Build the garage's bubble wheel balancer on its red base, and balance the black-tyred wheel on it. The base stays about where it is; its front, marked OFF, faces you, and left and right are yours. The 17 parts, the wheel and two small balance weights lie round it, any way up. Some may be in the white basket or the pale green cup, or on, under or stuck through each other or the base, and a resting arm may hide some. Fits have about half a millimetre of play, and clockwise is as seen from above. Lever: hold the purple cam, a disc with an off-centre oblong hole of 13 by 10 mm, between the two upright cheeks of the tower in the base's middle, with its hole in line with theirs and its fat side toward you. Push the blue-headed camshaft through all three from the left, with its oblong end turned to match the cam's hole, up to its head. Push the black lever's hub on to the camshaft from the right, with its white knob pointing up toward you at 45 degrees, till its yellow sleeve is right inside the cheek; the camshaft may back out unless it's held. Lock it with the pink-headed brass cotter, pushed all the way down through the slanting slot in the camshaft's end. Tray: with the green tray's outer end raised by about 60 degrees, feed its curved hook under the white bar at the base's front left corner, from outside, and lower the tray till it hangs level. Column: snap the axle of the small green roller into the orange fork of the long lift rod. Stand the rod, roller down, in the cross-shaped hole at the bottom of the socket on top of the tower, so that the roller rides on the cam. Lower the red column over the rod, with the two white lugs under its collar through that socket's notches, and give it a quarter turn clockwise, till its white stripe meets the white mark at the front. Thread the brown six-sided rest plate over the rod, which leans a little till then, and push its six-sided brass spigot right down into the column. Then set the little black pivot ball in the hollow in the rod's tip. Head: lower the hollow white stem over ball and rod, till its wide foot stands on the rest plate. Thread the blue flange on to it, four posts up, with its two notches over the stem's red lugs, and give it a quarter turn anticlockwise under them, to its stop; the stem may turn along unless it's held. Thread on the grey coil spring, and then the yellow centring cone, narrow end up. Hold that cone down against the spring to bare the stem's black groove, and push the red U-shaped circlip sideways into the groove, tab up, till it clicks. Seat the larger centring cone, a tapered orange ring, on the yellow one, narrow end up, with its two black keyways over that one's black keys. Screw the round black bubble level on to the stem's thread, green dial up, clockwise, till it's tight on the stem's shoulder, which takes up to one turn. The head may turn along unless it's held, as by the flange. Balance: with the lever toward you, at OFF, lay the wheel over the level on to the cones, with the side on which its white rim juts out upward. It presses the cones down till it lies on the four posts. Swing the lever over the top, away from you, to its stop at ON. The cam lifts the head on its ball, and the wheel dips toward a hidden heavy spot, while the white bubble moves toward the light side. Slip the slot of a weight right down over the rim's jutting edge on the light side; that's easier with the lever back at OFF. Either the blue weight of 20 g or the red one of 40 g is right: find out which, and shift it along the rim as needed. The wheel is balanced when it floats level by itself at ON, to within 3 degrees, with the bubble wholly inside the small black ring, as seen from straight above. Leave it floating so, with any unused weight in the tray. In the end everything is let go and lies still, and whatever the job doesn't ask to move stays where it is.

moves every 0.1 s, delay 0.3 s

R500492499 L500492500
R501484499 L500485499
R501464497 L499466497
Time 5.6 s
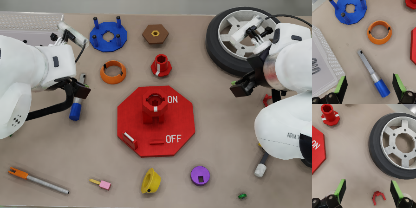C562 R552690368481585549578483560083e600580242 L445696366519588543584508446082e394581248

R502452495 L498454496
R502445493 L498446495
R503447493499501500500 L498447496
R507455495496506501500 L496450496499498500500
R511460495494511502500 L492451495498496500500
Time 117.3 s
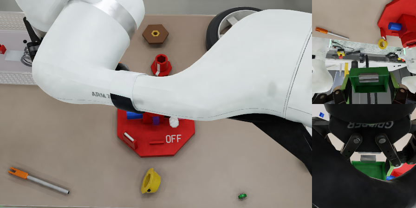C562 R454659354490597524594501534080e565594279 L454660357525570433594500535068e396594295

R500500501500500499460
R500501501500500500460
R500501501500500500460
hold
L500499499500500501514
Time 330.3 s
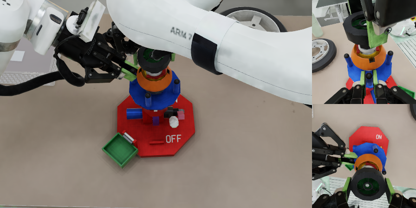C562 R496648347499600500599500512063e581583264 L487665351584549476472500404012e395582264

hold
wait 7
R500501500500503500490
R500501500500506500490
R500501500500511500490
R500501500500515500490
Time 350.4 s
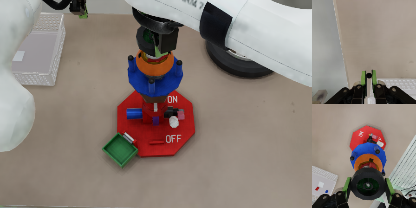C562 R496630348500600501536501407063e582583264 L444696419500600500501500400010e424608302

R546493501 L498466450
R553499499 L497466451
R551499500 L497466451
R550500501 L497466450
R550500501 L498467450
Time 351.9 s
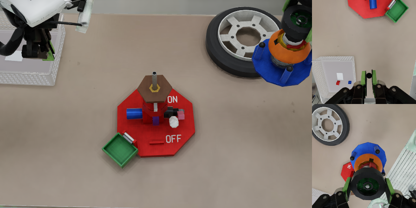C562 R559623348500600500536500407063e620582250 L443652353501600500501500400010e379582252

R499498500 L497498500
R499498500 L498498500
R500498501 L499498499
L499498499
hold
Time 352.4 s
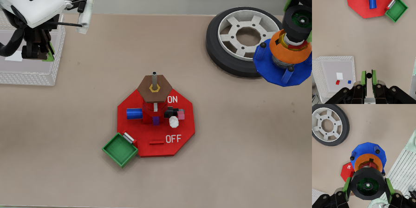C562 R558623348500600500536500407063e620582250 L442652353500600500501500400010e379582252

hold
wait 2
L507500499
L515500498
L534500497
L547501498499499499490
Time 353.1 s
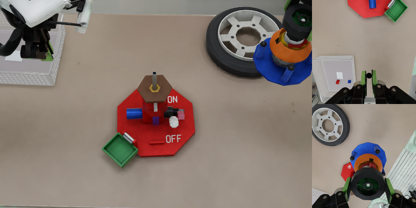C562 R559623348500600500536500407063e620582250 L442651353500600500501500400010e380582252

L554501497
L553500497500498500490
L553499496
L554499496499498499490
L553500497
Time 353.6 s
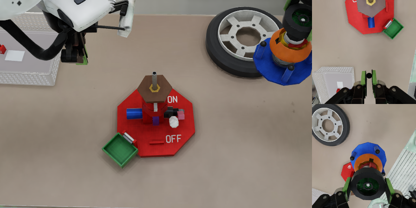C562 R559623348500600500536500407063e620582250 L468652350500600501503501400010e392581258

L553500497
L543503496500499500490
L533507498
L515508500
L506507500
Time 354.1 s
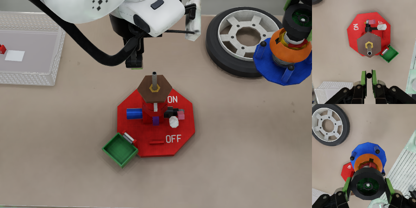C562 R559623348500600500536500407063e620582250 L493653348500600500505500400010e405582264

L501504500
L501502500
hold
hold
L501501500
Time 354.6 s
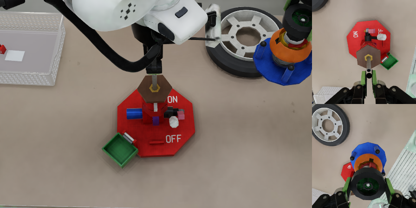C562 R559623348500600500536500407063e620582250 L496656348501600500505500400010e409583265

L501502500
L501505500
L501506500
L501506500
L501505501
L501504501
L501503500
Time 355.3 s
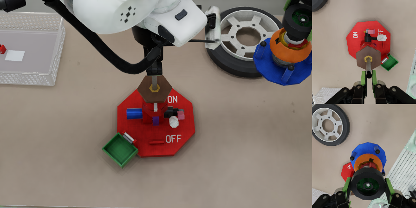C562 R559623348500600500536500407063e620582250 L496658348501600500505500400010e410583265

hold
hold
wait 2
L501501500500500500514
L500501500500500500513
L500501500500500500513
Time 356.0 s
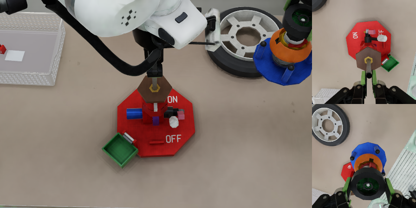C562 R559623348500600500536500407063e620582250 L496659348501600500505500400010e410583265

L500500500500500500506
hold
hold
hold
hold
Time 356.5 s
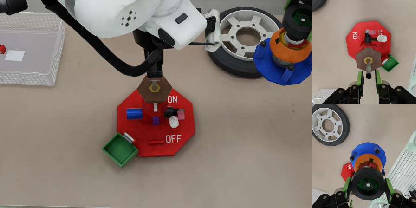C562 R559623348500600500536500407063e620582250 L496659348501600500505500400023e410583265

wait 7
L500496500
L500492500
L498483501
L496478501500499500500
R492500500 L481482503500494500500
R485500499 L467489505500490501500
R468500499 L452497507500487500500
R457500499 L448498506500485500500
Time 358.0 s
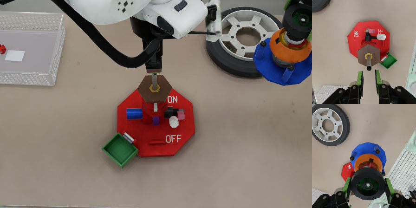C562 R558623348500600500537500407063e618582251 L494651348501600500509500400023e407583264

R449500500 L446501507501484500500
R449499500 L447501508501484500500
R449498500 L448501507501485500500
R449498499 L447500508501485500500
R449499500 L449500507501485501500
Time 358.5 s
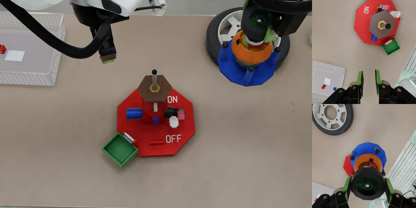C562 R533624348500600500537500407063e605581257 L464649353501600500539499408023e393581258

R450499500 L451501507500485501500
R450499500501501501490 L465501505500490500500
R451499499 L478500503501494500500
R463503499 L493501501
R474508500 L498501501
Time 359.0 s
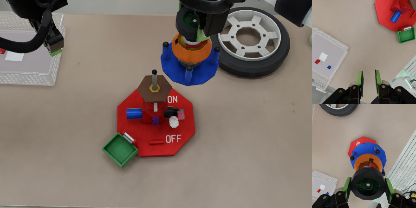C562 R508624348499600501537501407063e589582263 L441649357501600500560499420023e384581253

R490509500
R497506500
R502503499
hold
hold
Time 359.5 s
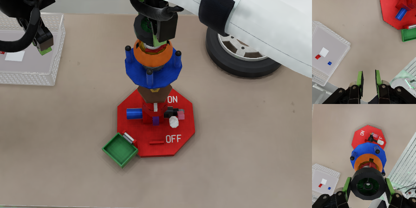C562 R496627348499600501536501407063e579584266 L440649357501600500561500421023e383582251

hold
hold
hold
hold
hold
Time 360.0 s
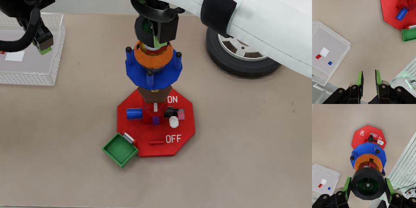C562 R496628348499600501536501407063e580584265 L440649357501600501562500421023e383582251

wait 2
R500502500
R500505500
R500511500
R500515500
R500522500
